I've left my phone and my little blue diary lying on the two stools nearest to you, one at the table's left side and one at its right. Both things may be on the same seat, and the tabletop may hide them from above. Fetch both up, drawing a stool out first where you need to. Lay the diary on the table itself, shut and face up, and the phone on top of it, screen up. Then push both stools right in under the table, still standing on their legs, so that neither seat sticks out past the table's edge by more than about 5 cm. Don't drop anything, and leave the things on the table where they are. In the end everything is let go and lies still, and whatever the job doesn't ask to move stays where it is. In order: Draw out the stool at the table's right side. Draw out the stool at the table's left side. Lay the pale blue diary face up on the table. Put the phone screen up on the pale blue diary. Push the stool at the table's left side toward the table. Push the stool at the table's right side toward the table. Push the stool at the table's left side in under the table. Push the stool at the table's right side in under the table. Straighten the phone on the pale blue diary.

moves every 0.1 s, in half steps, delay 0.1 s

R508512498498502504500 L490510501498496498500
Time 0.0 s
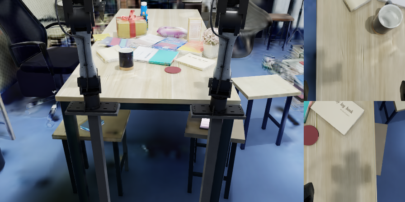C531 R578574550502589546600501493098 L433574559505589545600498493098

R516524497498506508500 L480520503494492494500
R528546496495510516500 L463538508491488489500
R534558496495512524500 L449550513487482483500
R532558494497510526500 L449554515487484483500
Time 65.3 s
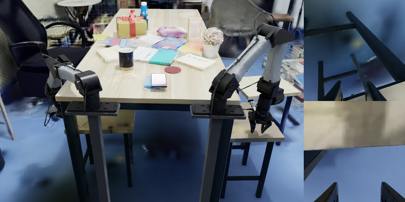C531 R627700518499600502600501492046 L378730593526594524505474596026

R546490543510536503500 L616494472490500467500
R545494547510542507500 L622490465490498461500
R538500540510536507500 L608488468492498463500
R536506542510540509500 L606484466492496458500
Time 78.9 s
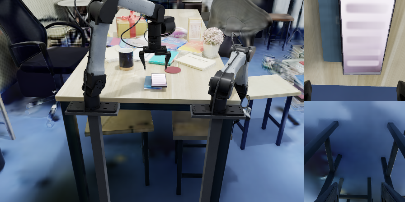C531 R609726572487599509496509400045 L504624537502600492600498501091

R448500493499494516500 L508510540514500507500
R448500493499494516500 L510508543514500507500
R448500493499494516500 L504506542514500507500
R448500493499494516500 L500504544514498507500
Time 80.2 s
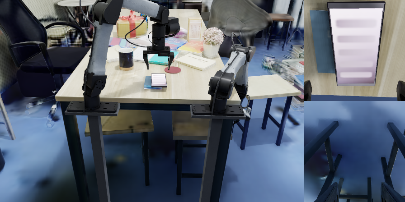C531 R609726572487599509496509400045 L507626541500600498600500499091

R448500493499494516500
R448500493499494516500
R448500493499494516500
R458500494499496514500 L502508498
R470500494499498510500 L502516500
R500496494500502504500 L506538502
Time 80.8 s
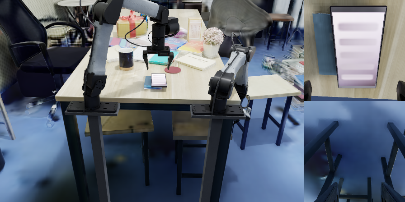C531 R609726572487599509496509400045 L507626542500600499600500499091

R529494492502508500500 L504558502498502502500
R529494492502508500500 L494554494496502506500
R551486487502514498515 L487550487494502508500
R565480482504516496515 L489538489496502506500
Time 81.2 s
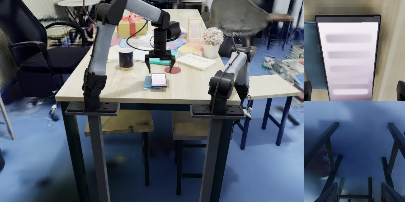C531 R611726572487599510494509401049 L509632544501600500600499499091

R567478482504518496507 L489536489
R563472488506516494508 L487536487496500506500
R554466497506512494508 L487534487
R548464503506510494500 L487530487496500504500
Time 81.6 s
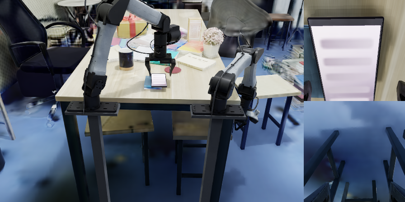C531 R619726568488599511486509401065 L509636544501600500600499499091

R548460507506508494500 L487528487496500506500
R545458511506508492500 L487524487496500506500
R545456515508506492500 L487524487496500506500
R545456517508506492500 L487522487
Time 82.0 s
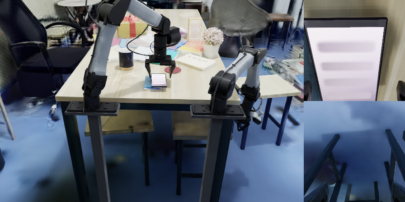C531 R623725566489599512482510402067 L509638544501600500600499499091

R543458514508506492500 L487522487
R543458514508506492500 L487522487
R539460514506506492500 L487522487
R535462514506504492500 L487520487
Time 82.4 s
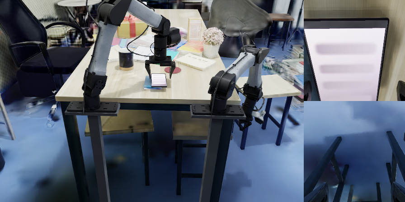C531 R625724566490599513480511403067 L509639544501600500600499499091

R531462516506504492500 L487518487
R529464516506502494500 L487516487
R527464514506502494500 L487516487
R529464516506502494500 L491512489
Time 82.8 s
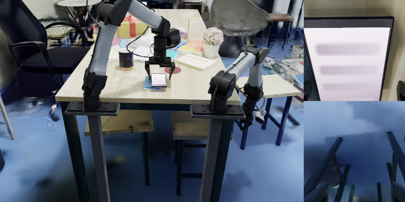C531 R626724566490599513479511403067 L508640543500600499600500499091

R527464516506502494500 L494506494
R523470513504502494500 L498502496
R512484505
R498500496
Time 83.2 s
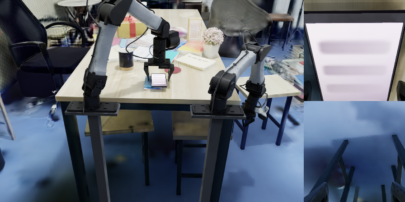C531 R630719569494598517479515403067 L507641543498600498600502499091

R493508490
R493508490
R493508490
R492506492
R494506494
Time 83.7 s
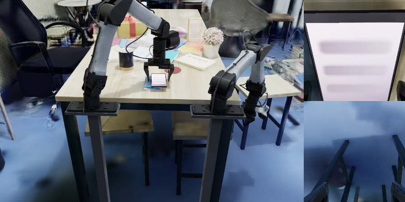C531 R630719569494598517479515403067 L507641543498600498600502499091

R496504496
R496504496
R498504496
R498504496
hold
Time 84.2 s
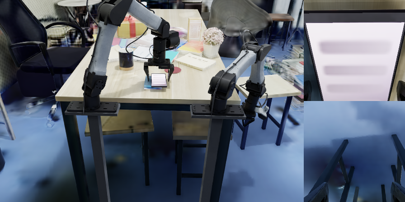C531 R629719568493598517479515403067 L507641543498600498600502499091

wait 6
L502500500500500498466
L502502500500500498466
L500502500500500500484
L500502500500500500487
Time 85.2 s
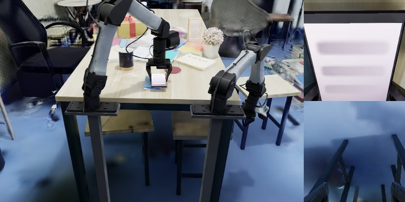C531 R629719568493598517479515403067 L507641543499600498600501499071

L500502500500500500487
L500502500500500500487
L500498500
L500494500
L496486500
L494478502500502500490
L484478505502508498490
L472478506502512498490
L465482508502512498490
L469486512502512496490
